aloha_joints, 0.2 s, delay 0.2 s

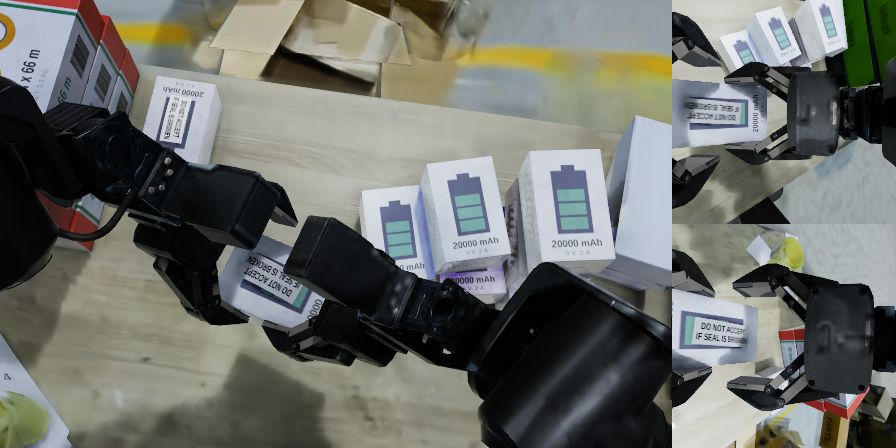R joints -18 -29 51 -134 -20 69 20, 301 68 204, 19 71 -68, 97 -25 0, 73. L joints -30 58 -51 -129 11 37 -64, 311 96 225, -15 -58 -80, -96 27 -2, 89. Camera 156 5 899, 29 5 -95, 17 -99 0
[-0.523, 1.009, -0.895, -2.259, 0.184, 0.643, -1.121, 0.84, -0.309, -0.501, 0.892, -2.341, -0.340, 1.197, 0.345, 0.68]

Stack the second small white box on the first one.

[-0.465, 1.000, -0.917, -2.154, 0.168, 0.516, -1.083, 0.85, -0.309, -0.501, 0.892, -2.341, -0.340, 1.197, 0.345, 0.53]
